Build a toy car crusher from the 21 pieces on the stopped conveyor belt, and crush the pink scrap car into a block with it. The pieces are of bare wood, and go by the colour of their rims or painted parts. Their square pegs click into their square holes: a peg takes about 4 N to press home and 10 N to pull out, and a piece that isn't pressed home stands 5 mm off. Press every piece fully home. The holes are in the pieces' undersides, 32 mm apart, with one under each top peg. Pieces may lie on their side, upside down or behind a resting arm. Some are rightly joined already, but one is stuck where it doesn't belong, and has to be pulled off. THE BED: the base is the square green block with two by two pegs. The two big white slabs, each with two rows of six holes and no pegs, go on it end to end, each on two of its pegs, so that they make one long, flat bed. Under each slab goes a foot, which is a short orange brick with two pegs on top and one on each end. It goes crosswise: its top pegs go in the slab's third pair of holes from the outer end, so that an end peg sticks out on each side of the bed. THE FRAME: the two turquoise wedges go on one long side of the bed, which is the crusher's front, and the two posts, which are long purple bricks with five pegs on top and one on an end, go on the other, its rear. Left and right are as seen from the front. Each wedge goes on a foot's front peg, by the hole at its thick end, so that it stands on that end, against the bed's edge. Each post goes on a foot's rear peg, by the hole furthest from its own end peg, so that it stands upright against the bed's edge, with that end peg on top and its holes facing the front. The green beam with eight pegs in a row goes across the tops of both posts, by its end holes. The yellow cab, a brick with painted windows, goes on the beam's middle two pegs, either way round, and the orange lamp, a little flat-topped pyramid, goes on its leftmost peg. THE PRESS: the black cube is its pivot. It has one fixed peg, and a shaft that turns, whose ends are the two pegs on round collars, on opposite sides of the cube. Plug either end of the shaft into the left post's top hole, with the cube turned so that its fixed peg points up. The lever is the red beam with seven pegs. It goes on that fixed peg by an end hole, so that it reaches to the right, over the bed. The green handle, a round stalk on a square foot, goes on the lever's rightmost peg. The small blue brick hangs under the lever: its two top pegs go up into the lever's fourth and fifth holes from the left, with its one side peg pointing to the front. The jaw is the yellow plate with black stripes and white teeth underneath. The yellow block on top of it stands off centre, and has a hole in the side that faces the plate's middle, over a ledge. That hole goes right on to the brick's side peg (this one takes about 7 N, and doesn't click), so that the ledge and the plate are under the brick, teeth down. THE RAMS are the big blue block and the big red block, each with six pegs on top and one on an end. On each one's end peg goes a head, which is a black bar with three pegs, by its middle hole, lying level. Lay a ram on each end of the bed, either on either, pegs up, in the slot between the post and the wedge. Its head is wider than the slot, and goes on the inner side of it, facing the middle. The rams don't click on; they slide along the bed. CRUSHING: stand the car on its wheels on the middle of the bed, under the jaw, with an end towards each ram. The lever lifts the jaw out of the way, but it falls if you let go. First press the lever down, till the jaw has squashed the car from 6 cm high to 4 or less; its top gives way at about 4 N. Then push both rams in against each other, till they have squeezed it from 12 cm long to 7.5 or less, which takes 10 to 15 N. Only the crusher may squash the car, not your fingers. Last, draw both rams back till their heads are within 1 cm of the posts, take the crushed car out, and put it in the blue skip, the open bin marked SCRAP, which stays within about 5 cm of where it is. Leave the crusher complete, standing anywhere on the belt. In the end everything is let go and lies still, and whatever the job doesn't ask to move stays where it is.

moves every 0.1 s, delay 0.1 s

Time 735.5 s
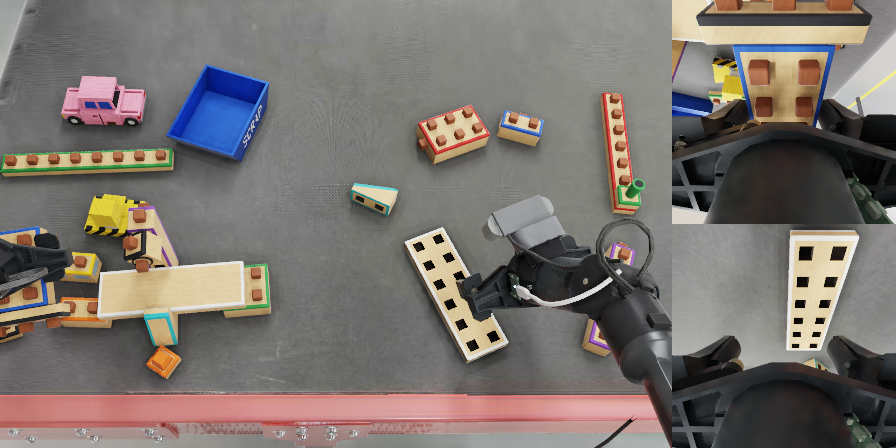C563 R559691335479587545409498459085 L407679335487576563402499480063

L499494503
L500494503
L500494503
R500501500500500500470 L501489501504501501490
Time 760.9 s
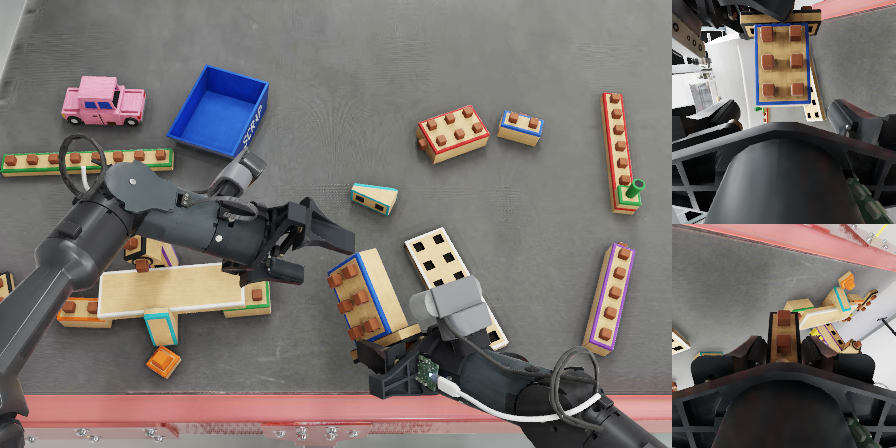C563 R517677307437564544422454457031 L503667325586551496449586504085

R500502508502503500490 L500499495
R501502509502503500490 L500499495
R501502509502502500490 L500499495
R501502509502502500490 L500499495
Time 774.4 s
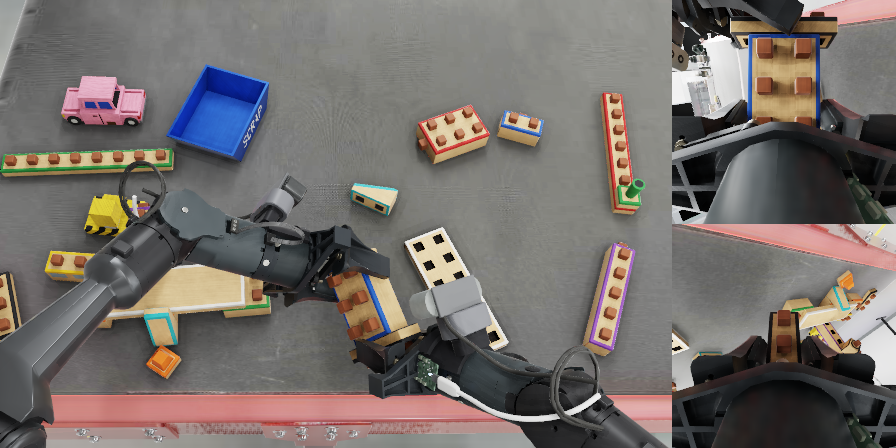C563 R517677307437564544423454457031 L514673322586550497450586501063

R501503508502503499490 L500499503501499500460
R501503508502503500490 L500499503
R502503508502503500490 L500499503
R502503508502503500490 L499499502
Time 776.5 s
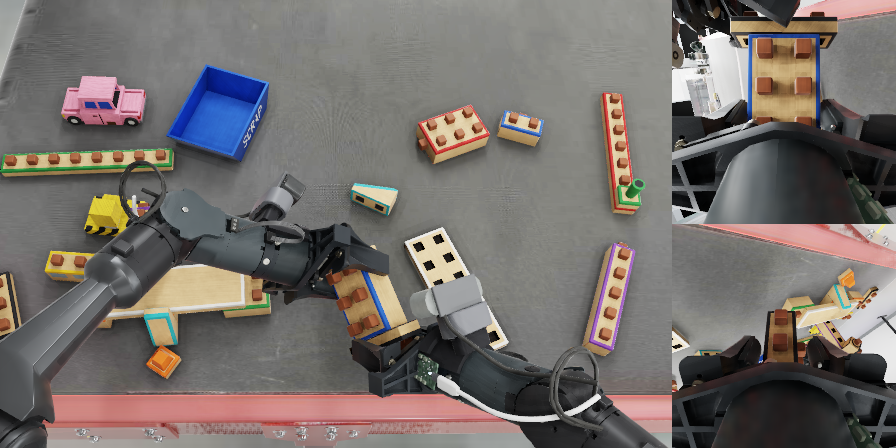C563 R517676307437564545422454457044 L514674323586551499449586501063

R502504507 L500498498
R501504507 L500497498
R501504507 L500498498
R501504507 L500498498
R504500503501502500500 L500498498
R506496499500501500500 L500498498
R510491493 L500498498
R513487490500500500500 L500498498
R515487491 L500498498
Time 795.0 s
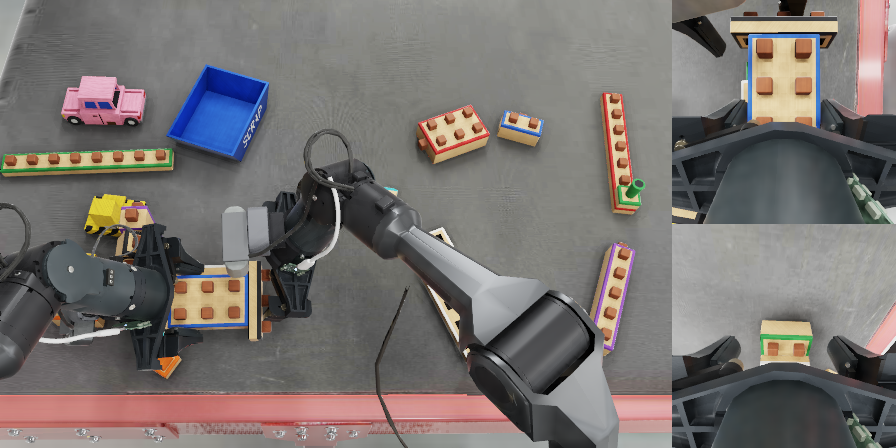C563 R482698334463593494510498401085 L462690320543588521503522402063

R481509500501505505500 L504495500
R482510501500505505500 L507492500501501497490
R483510501501504504500 L508491500501501496490
R484507501501504504500 L510488501502501496490
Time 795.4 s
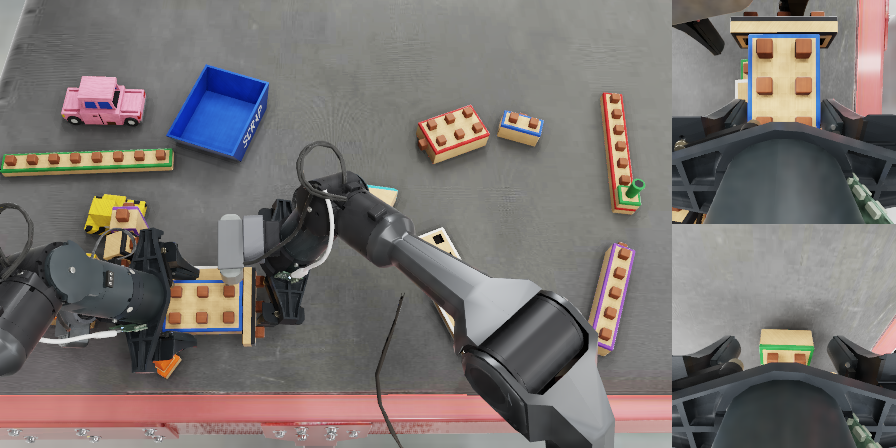C563 R480702333462592495509499400085 L460693319541589519502520402063

R484507502501503504500 L511486501502501495490
R484508502501503504500 L512485501503501495490
R484509502501503504500 L513484501503501495490
R485508502501503503500 L513484501503501495490
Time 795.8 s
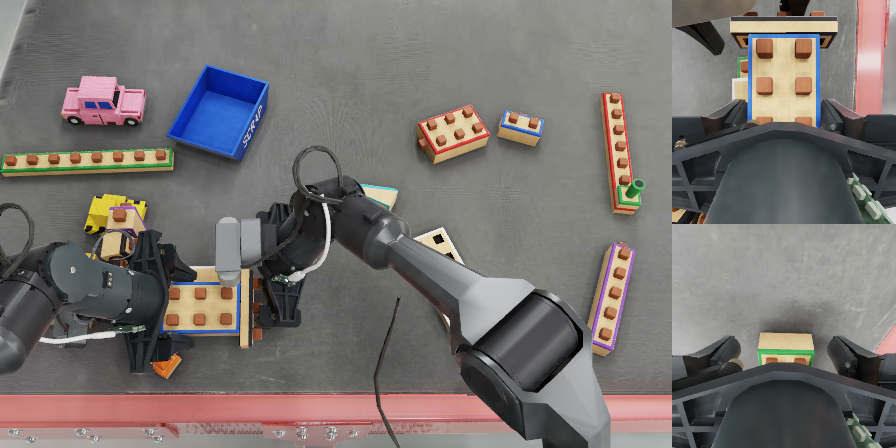C563 R479703333461592495508499400085 L459694319539590518502519402063

R485509502501503503500 L514483501503500494490
R485510502501504503500 L515482501502500494490
R486508502501504503500 L515482501503500493490
R486507502501504503500 L516481501503501493490
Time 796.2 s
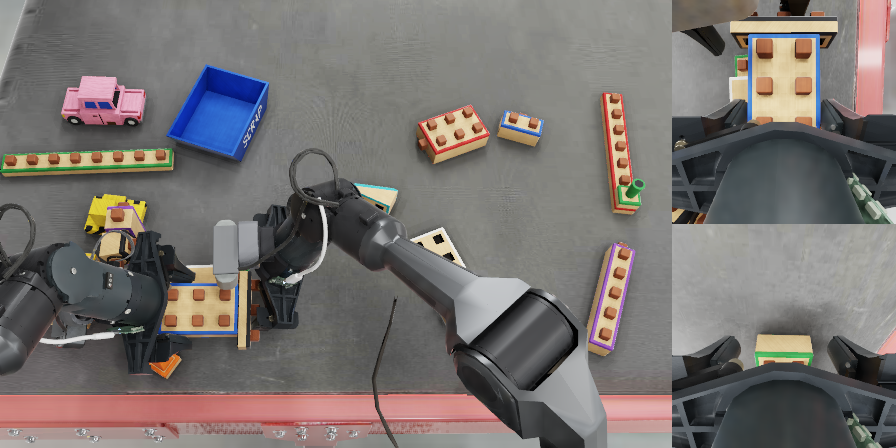C563 R478705333461592495509499400085 L458695319538591518501519402063

R487506502501504503500 L516480501503501493490
R487506502501504503500 L517480501503500493490
R488506502501504503500 L517480501503500493490
R488505502501504503500 L517480501503500493490
R488505502501504503500 L517480501503501493490
R488505502501504503500 L517480501503501493490
R488505502501504503500 L517480501503501493490
R488505502501504503500 L517480501503501493490
R488505502501504503500 L517480501503500493490
R488506502501504503500 L517480501503500493490
R488505502501504503500 L517480501503501493490
R488505502501504503500 L517480501503501492490
R488505503501504503500 L517480501503501492490
R488505503501504503500 L517480501503500493490
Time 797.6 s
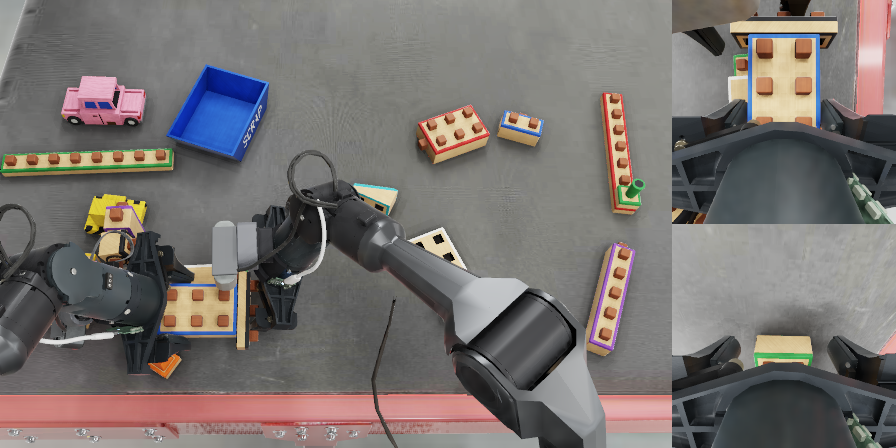C563 R478705333461592496509499400085 L458695319538591518501519402063

R488505503500504503500 L517480501502500493490
R488505502500504503500 L518480501502500492490
R488505502501504503500 L518479501503500492490
R488504503501504503500 L517479501503501493490
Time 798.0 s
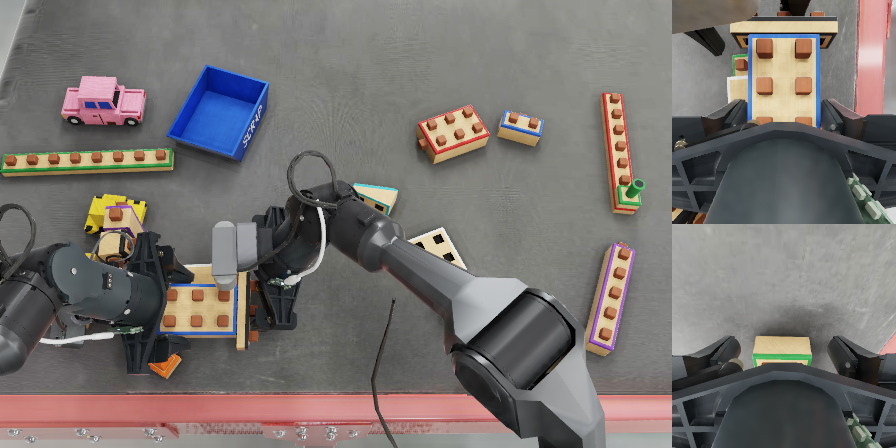C563 R478705333461592495509499400085 L458695319538591518501519402063

R488504503501504503500 L517479501503501493490
R488504503501504503500 L518479501503500492490
R488504503501504503500 L518479501503500492490
R488504503501504503500 L517479501503501493490
R488504503501504503500 L518479501503501492490
R488504503501504503500 L518479501503500492490
R488504503501504503500 L517479501503500493490
R488504503501504503500 L517479501503500492490
R496503502500502501500 L518479501503500492490
R504502502500501499500 L518479501503501493490
R510490500 L517479501503500492490
R516478499499502499500 L517479501503500492490
R528478499499507498500 L516479501503500493490
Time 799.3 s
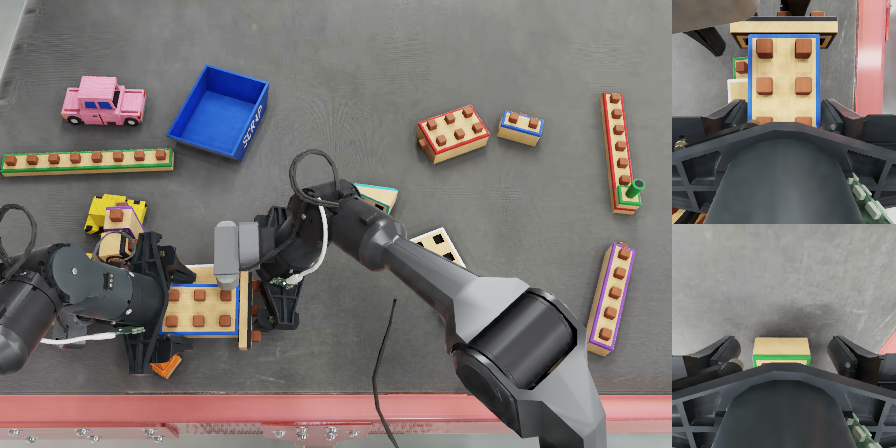C563 R480704333462592495508498400085 L460694319541590518503518402063

R538480497499512498500 L512481501503501495490
R541483496499514498500 L506484502504501497490
R546486499499515497500 L501487504504501499490
R550491501499516496500 L498487506505500500490
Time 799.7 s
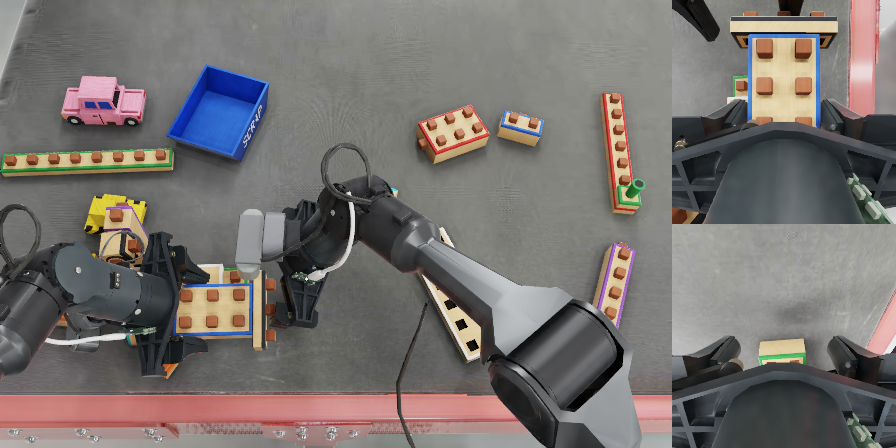C563 R487697332461592499495497400085 L464693318545588516503517401063

R547499501499513495500 L497487508505499500490
R550503501499513494500 L496487510506498500490
R553504501499514494500 L496487511506498500490
R545505499498511494500 L496487511507498500490
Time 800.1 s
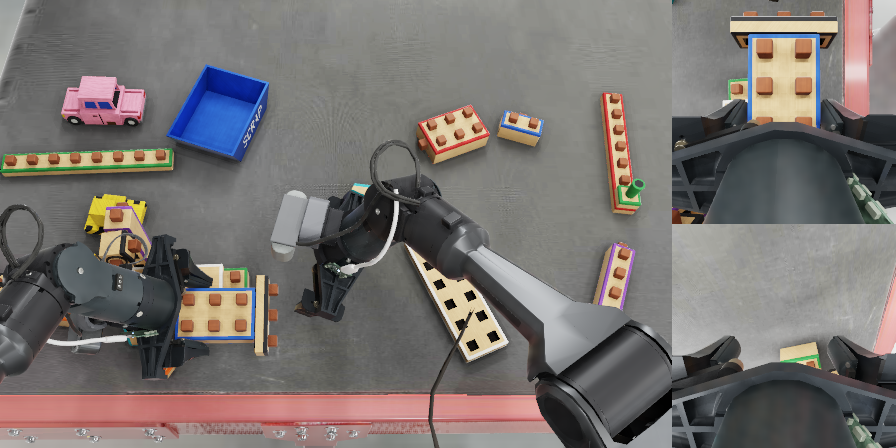C563 R499693335461592507476497403085 L465693317545588515501516401063

R547504500499512494500 L495487511507498500490
R550504501499514494500 L495487512506498500490
R542506499499511494500 L495487512506498500490
R544506500499513495500 L495487512507498500490
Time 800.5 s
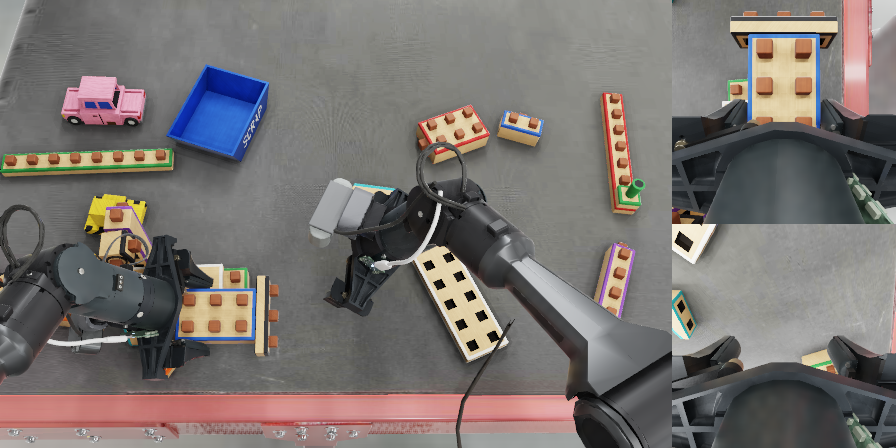C563 R512689337463591516457498410085 L465693316545588514501516401063

R548506501500515495500 L495487512507498500490
R540507499499510494500 L495487512507498500490
R543507500500512494500 L495487512507498500490
R547506500500514495500 L495487512507498500490
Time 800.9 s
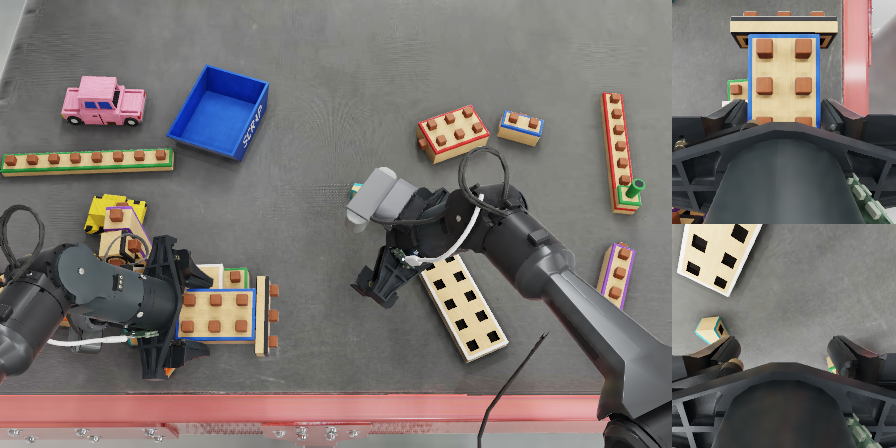C563 R521687339465591524443500418085 L465693316545588514501516401063

R553504499501518495500 L495487511506498500490
R555503500501520496500 L496489509505499500490
R554503500502520496500 L498493506503499499490
R553503500502519496500 L499496504
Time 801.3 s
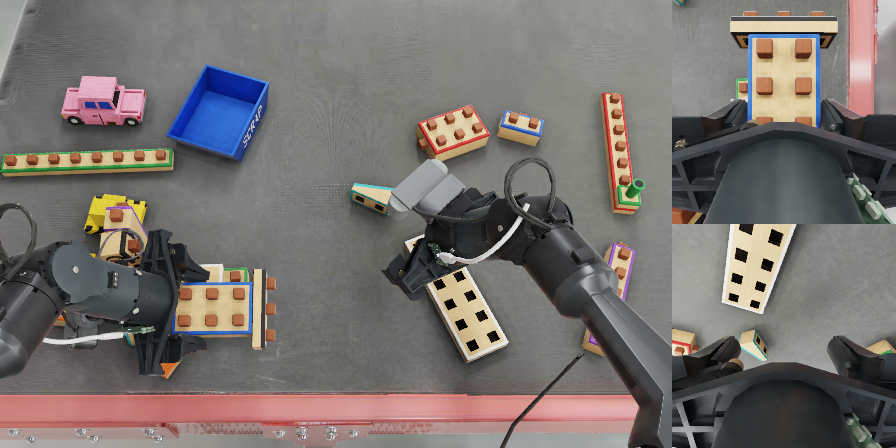C563 R533684341470589534427501432085 L464691318545588517501519402063

R553503499502519496500 L499496504
R553503499502519496500 L500496503
R552503498502519496500 L500496503
R552503498503520496500 L500496503
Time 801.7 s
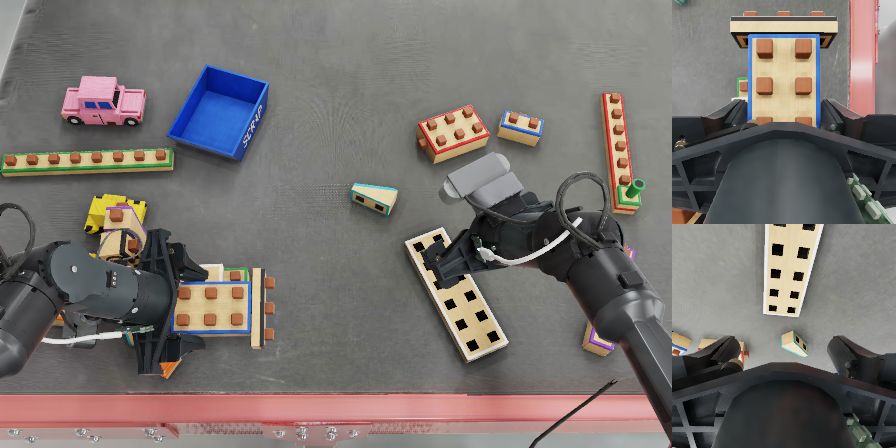C563 R547680342477586545412501452085 L464691318545588518501519402063

R552503497503520496500 L500496503
R551502497503519496500 L500496503
R551502496503519496500 L500496503
R551502496503519496500 L500497503
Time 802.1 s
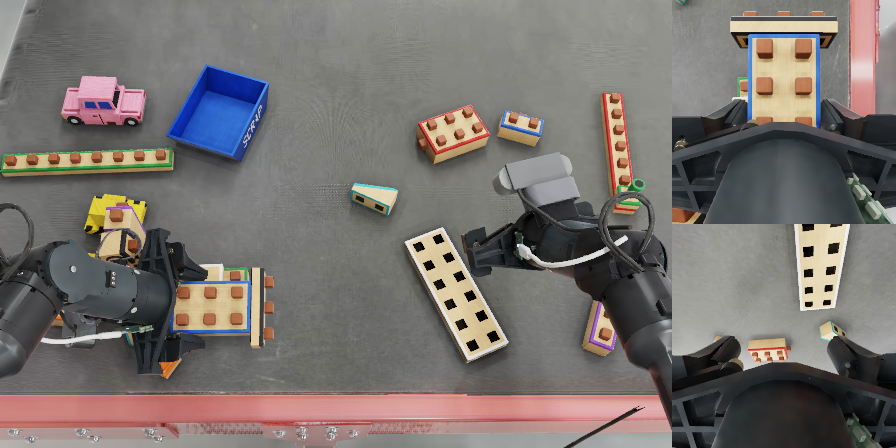C563 R561676342486582555403500476085 L464691318545588518502519402063

R551503495503519496500 L500498502
R549504495503518496500 L501498501
R538507496501513495500 L501498501
R535509497500511495500 L501498501
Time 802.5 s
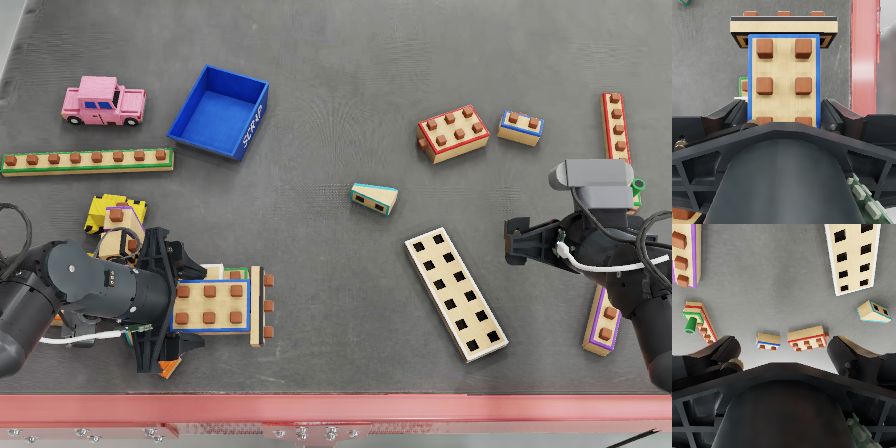C563 R573672342497578562400497499085 L463690319545587518502520402063

R533510497499510494500 L501499501
R533510497499509494500 L501499501
R529510498498507494500 L501499501
R526512499497505494500
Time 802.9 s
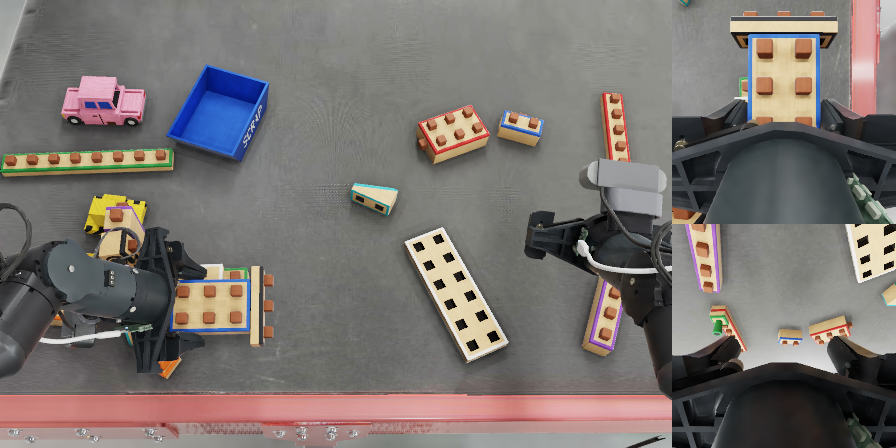C563 R581671341505576565401495513085 L463690319545587519502520402063

R524513500497504494500 L501499501
R523514500496504494500
R522515500496503494500
R522517500495503494500
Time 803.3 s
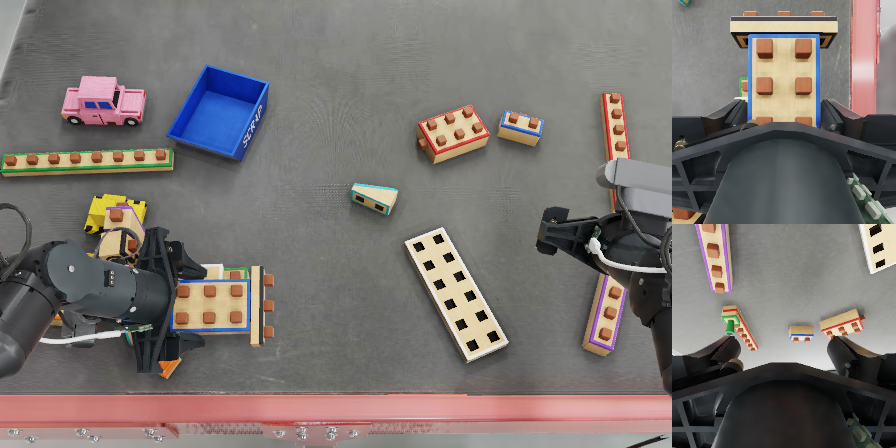C563 R584671341507576565402494518085 L463690319545587519502520402063

R522517501495503494500
R520518501495502494500
R517517501495500493500
R515516501495499493500
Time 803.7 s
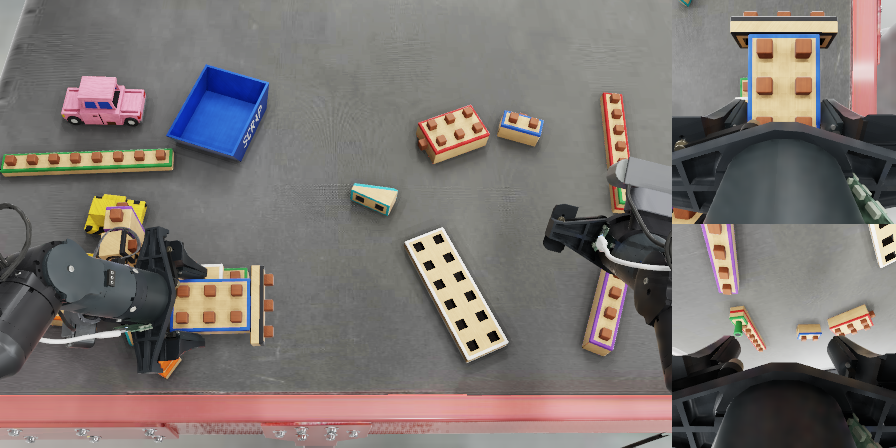C563 R587671341510575565403493523085 L464690319545587519502520402063

R514517500494498493500
R513517500494498493500
R513517500494498493500
R513517500494499493500
R513517500494498493500
R512517500494498493500
R512517500494498493500
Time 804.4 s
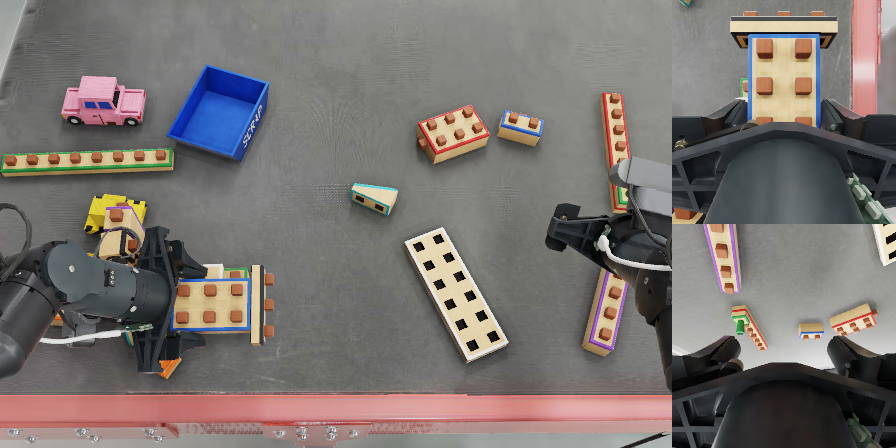C563 R587671342510575565403493523085 L464690319545587519502520402063

R512517500494498494500
R512517500494498493500
R512517500494498493500
R512516500494498494500
R512517500494498493500
R512517500494498493500
R511517500494498494500
R512517500494498494500
R512517500494498493500
R511517500494498494500
R511517500494498494500
R512517500494498493500
R512516500494498494500
R511517500494498494500
R511517500494498494500
R512517500494498494500
R512517500494498494500
R511516500494498494500
R511516500494498494500
R511516500494498494500
R511516500495498494500
R511516500495498494500
R511516500494498494500
R512516500494498494500
R511516500494498494500
R511516500494498494500
R511516500494498494500
R511516500495498494500
R511516500495498494500
R511516500494498494500
R511517500494498494500
R511517500494498494500
R511516500494498494500
R511516500494498494500
R511517500494498494500
R511516500494498494500
R511516500494498494500
R511517500494498494500
R511516500494498494500
R511516500494498494500
R511516500494498494500
R511516500494498494500
R511516500494498494500
R510513500496499495500
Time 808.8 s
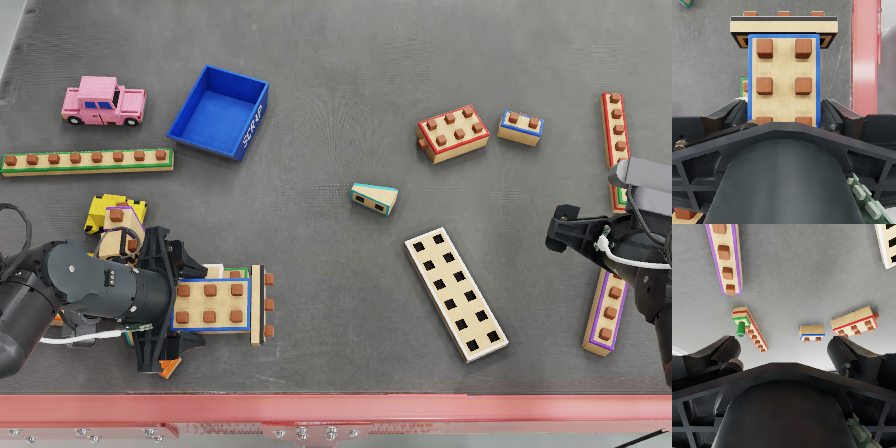C563 R588673342511577563403495523085 L464690319545587519502520402063

R507508500498499496500
R504505500
R503503499
R502503499
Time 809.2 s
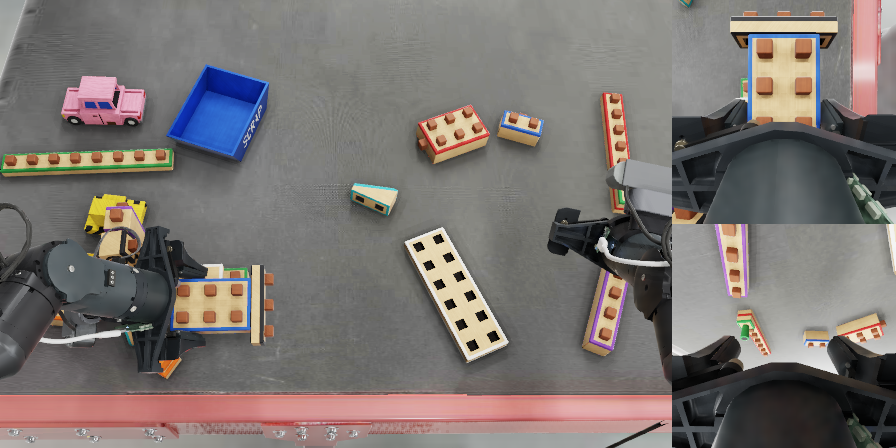C563 R590674342513577563403498522085 L464690319545587519502520402063

R502503499
R502503499
R502503499
R502503499
R502503499
R502503499
R502503499
R501502500
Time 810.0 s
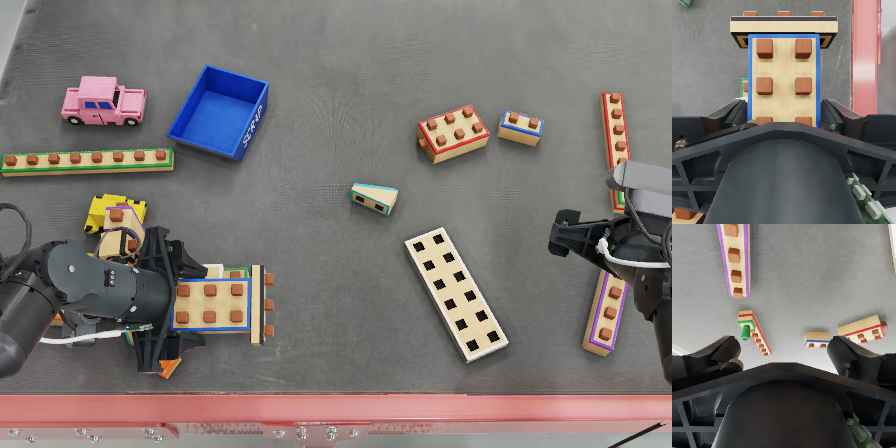C563 R590675342513577562402499522085 L464690319545587519502520402063

hold
hold
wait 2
L500500491
L499500481
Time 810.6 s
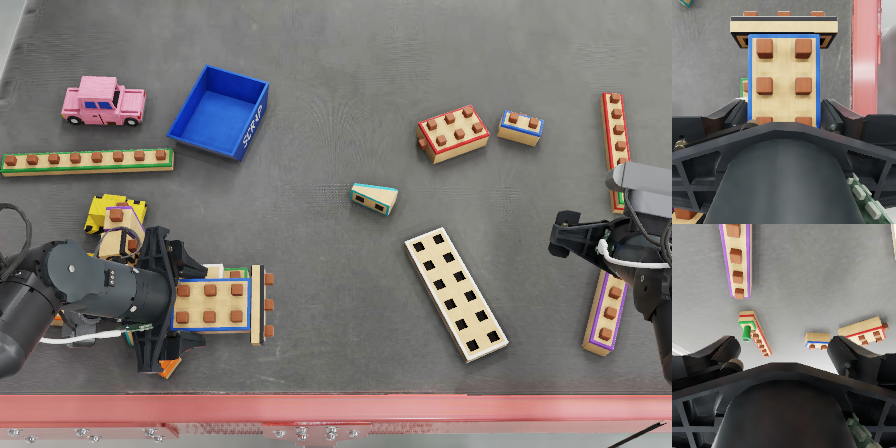C563 R590675342513577562402499522085 L464690319545587519502521402063

L497502468
L494504460499498501490
L494505468
L483504473500495501490
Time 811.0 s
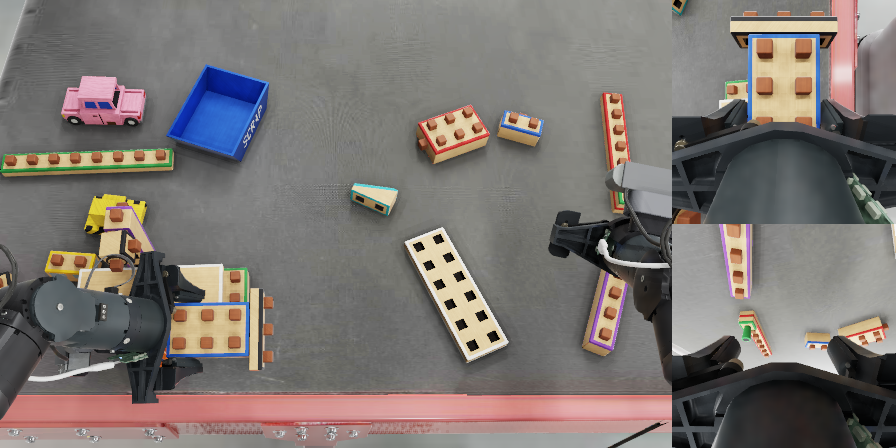C563 R590675342513577562402499522085 L464688309546586521502523403063

L473504475502493501490
L466504472503492501490
L475506479500495501490
L475508485498493501490
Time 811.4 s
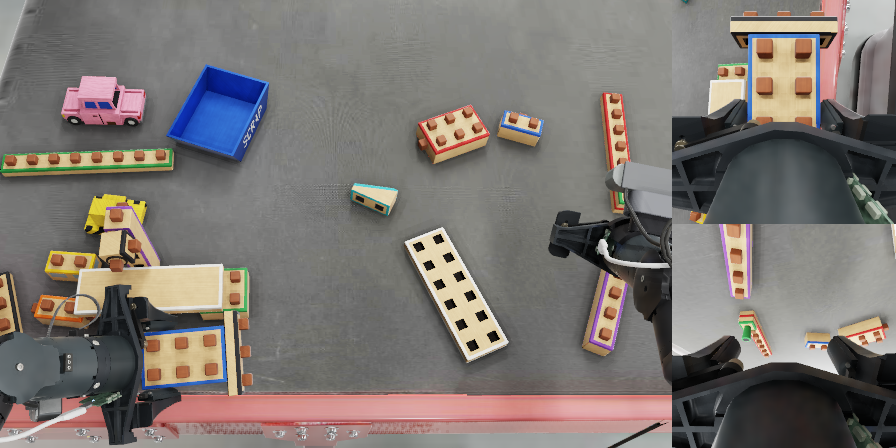C563 R590675342513577562402499522085 L457687301544585530510528405063

L474509490497491501490
L473509492497490501490
L477509492497492501490
L484509493496495500490
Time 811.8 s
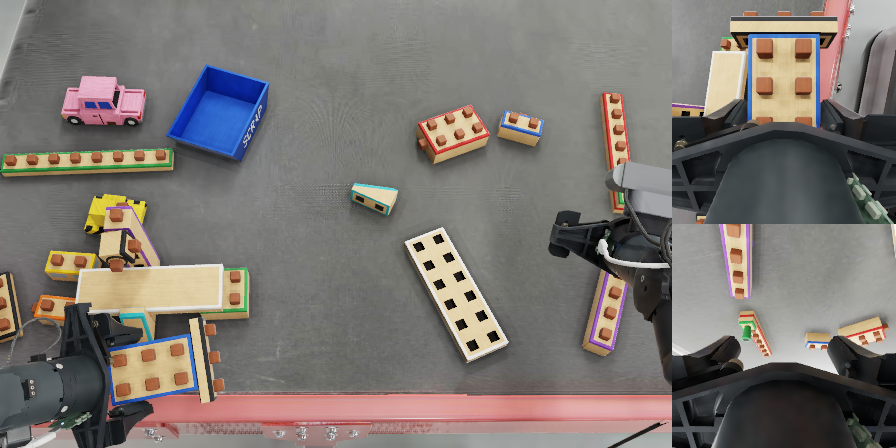C563 R590675342513577562402499522085 L447687298539584537520531407063

L488509498494496499490
L491510501492497499490
L493510503492497499490
L494509504492498499490
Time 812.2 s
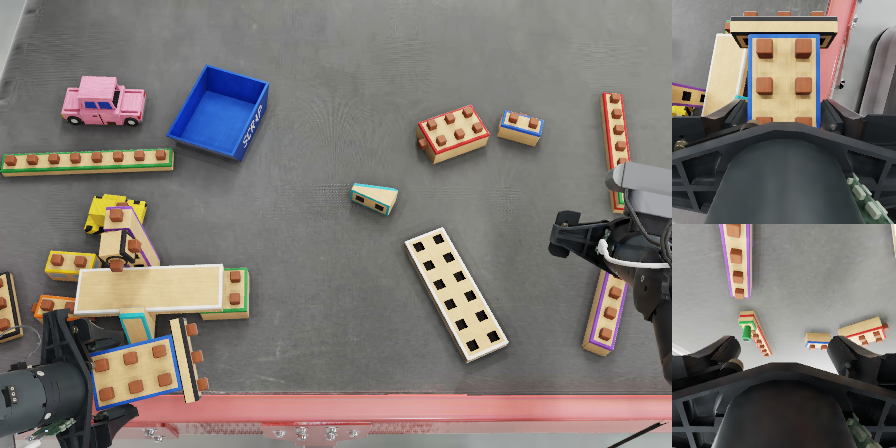C563 R590675342513577562402499522085 L444687297538585538524531408063

L493510505491498498490
L493510505491498498490
L494510504491498498490
L497508502492499498490
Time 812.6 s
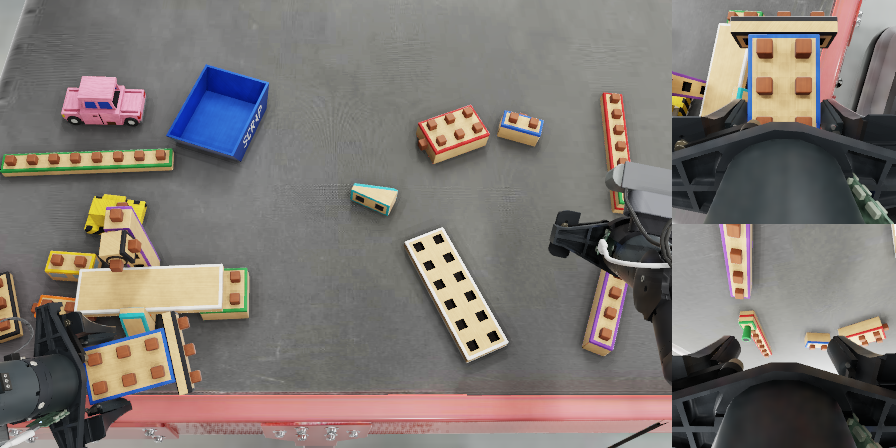C563 R590675342513577562402499522085 L442688299537586536526527408063

L499508500493499498490
L500508499494500498490
L501508499494500499490
L501508498494500499490
L501508498494500498490
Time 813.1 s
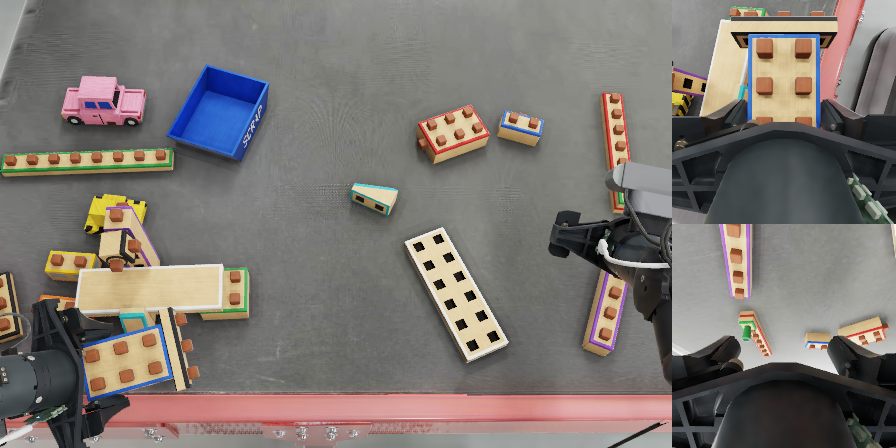C563 R590675342513577562402499522085 L441688300537586535527526407063

L500508499494500499490
L500508499494500499490
L500508499494500499490
L500508498494500499490
L500508498494500499490
L500508498494500499490
L500508498494500499490
L500508498494500499490
L500507498495500499490
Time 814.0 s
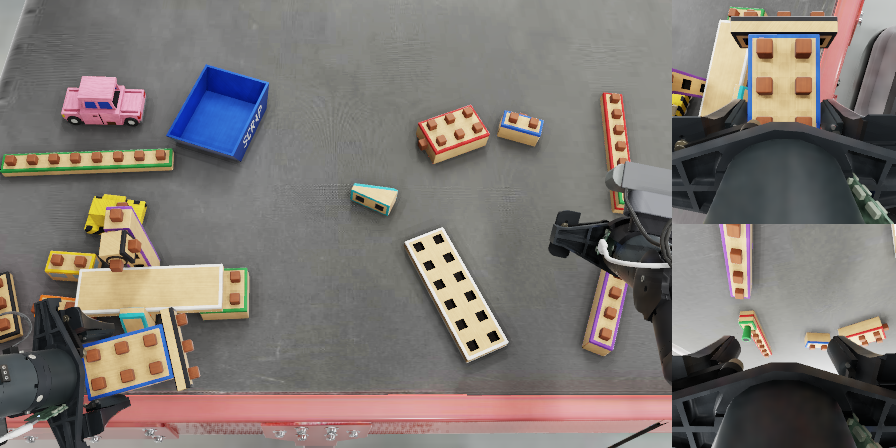C563 R590675342513577562402499522085 L441688300537586534527525407063

L500505498497500499490
L500503499
L500502499
L500502499
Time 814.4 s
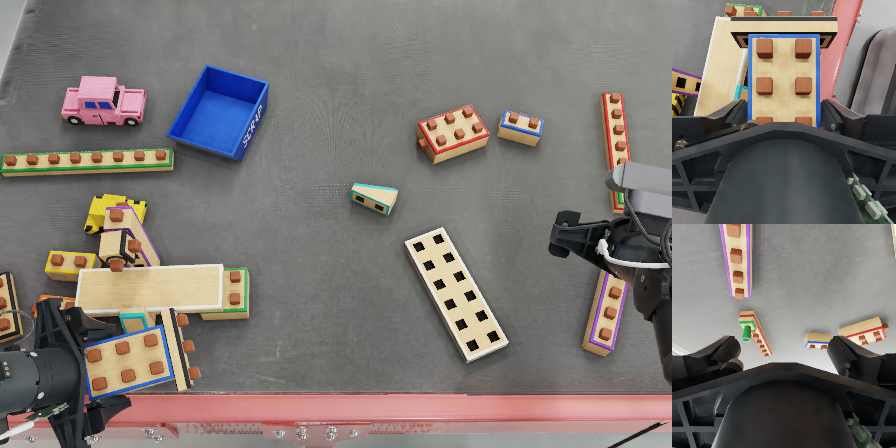C563 R590675342513577562402499522085 L441689300538587532527523407063

L500502499
L500502499
L500502499
L500502499
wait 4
R495499505499497499500
R489497510499494499500
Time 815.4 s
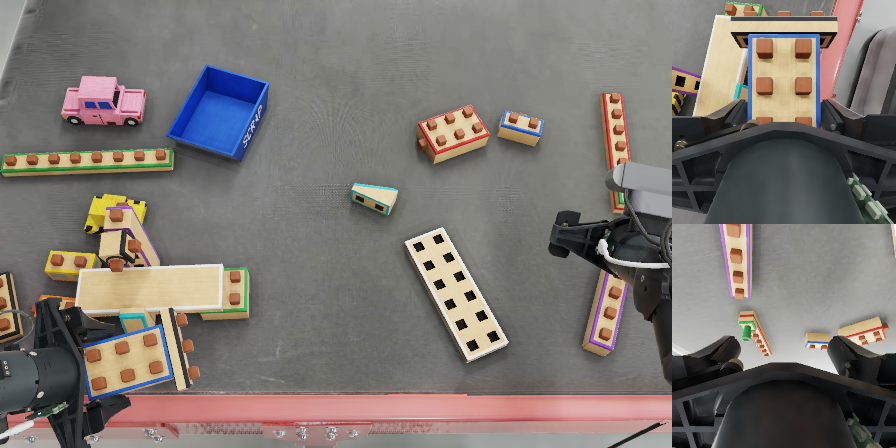C563 R590675342513577562402500522085 L441689300538587532528522407063

R480498515498489499500
R473498518497486499500
R465501518496482499500
R460503517495481500500
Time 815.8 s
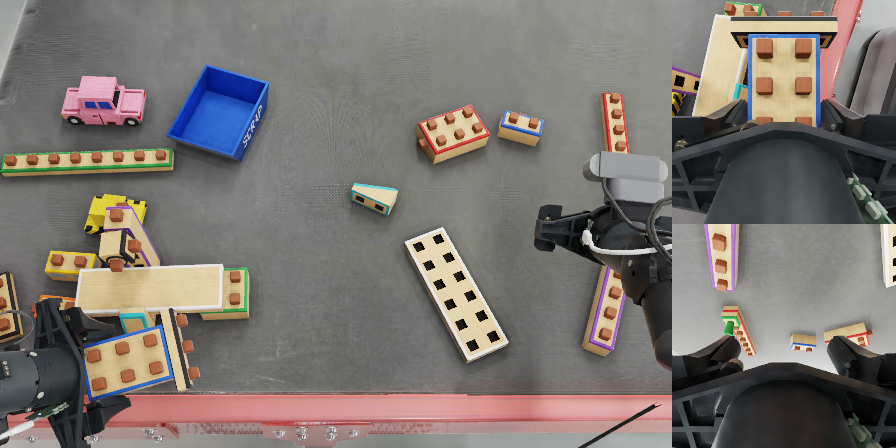C563 R584676346508579561400502510085 L441689300538587532528522407063

R469501512496485500500
R467501510496485500500
R463501509496484500500
R468500507497486501500
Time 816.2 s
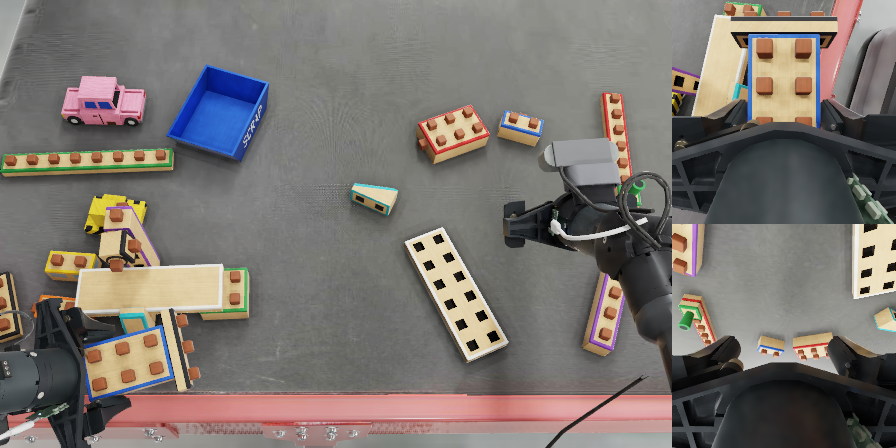C563 R573678351498582558401504491085 L441689300538587532528522407063

R465500505497485501500
R460500505496483501500
R465499503497486501500
R462500502497485502500
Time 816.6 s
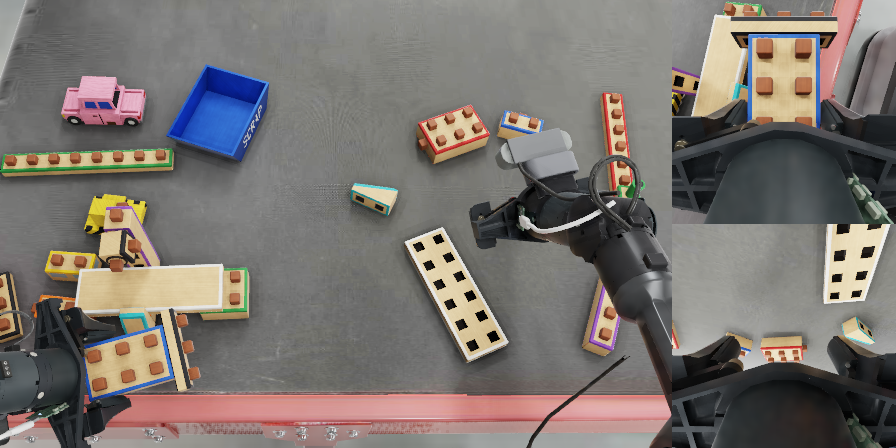C563 R562680353489584553404505473085 L441689300538587532528522406063

R459500502496483502500
R464499501497485502500
R462499499497485502500
R458499497497483502500
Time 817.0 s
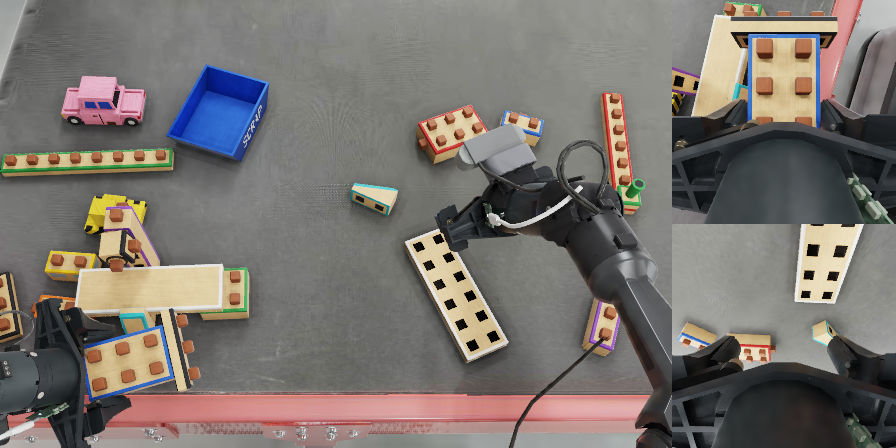C563 R551682354481585548410504457085 L441689300538587532528522406063

R462497497497485502500
R460497495497484502500
R457497494497483502500
R462496493497485502500
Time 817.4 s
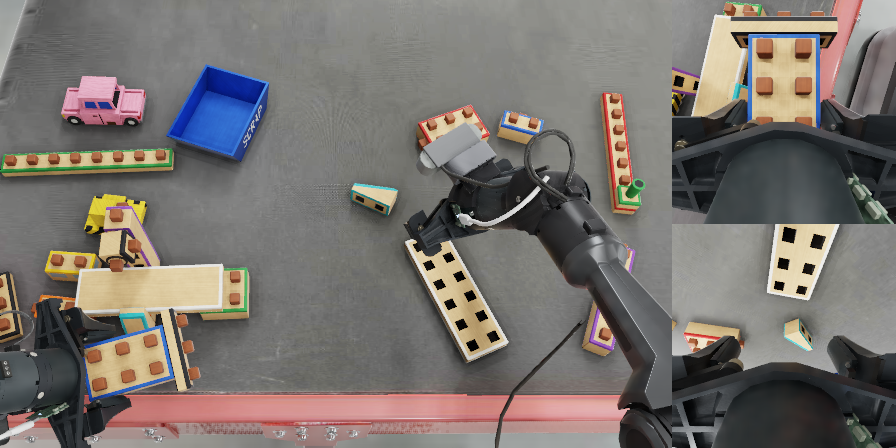C563 R539684355473587542419503442085 L441689300538587532528522406063

R460496491497484503500
R457496489497483503500
R460495489498484503500
R458494487498484503500
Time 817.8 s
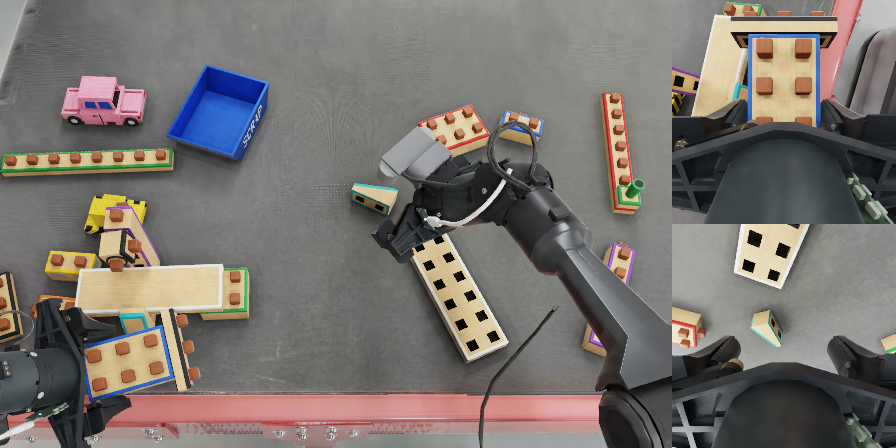C563 R527686354467588535431502428085 L441689300538587532528522406063

R456493485498482504500
R460492485497484504500
R459492483497483504500
R457492481497482504500
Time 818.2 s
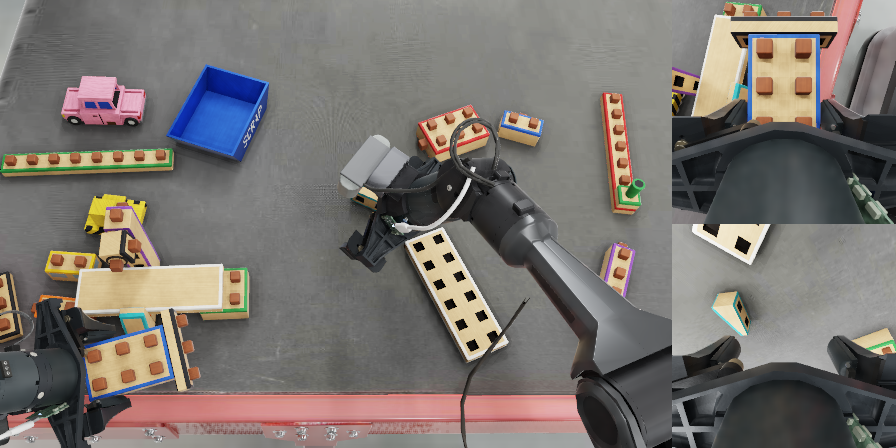C563 R515687351461588528445502417085 L441689300538587532528522406063

R460491481498484504500
R459490479498483504500
R457489477498482505500
R460488477497483505500
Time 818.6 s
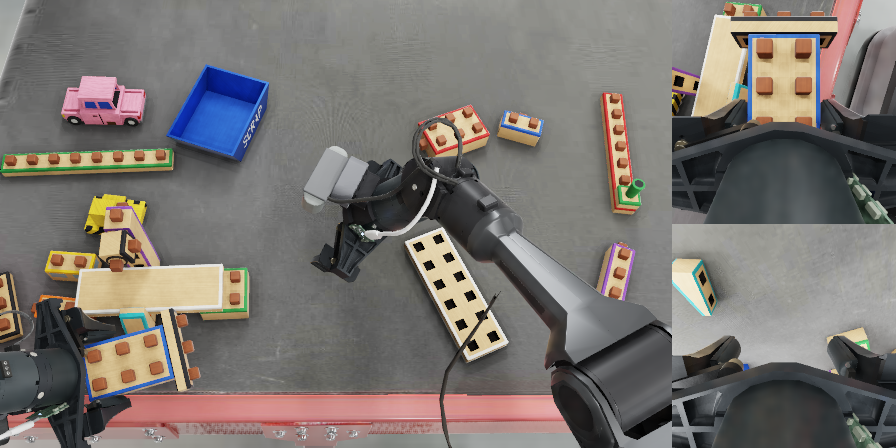C563 R503689348456588520461502408085 L441689300538587532528522406063

R459488474497483505500
R458488472497482506500
R461487473497483506500
R463487471497483506500
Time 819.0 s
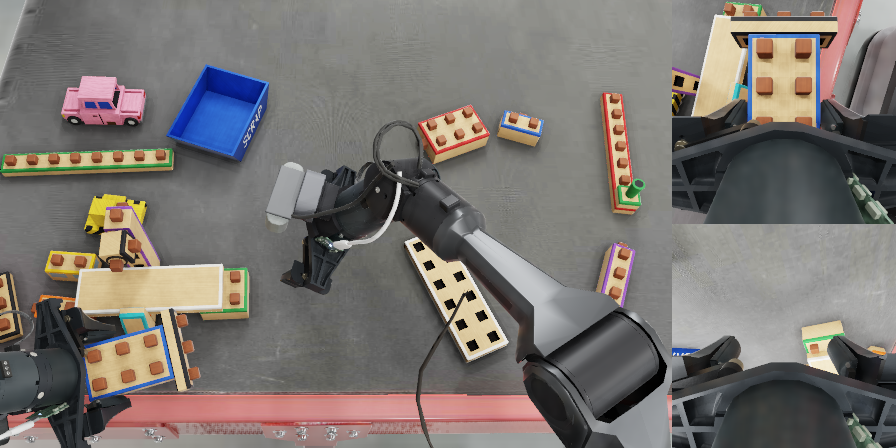C563 R491690343452587512478501402085 L441689300538587532528522406063

R465486471497485505500
R468485472497486505500
R473484474496488505500
R478484475496489505500
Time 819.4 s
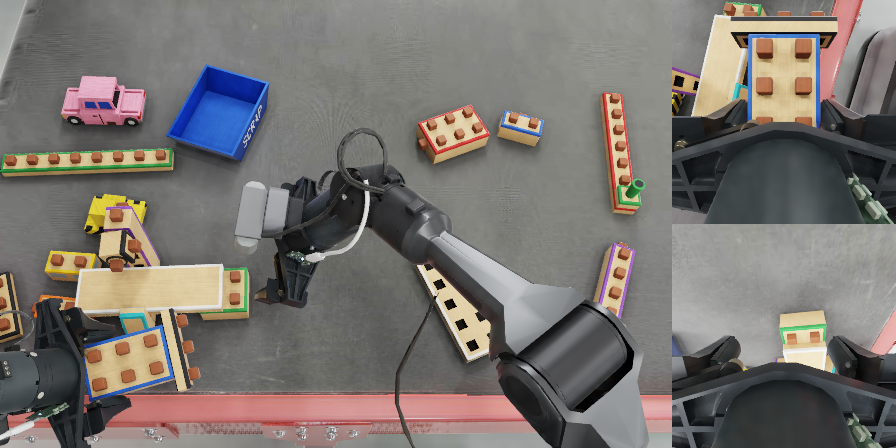C563 R481692338450586505493501400085 L441689300538587532528522406063

R482484476496491505500
R485484477496492505500
R487483479496493505500
R488482479495494505500
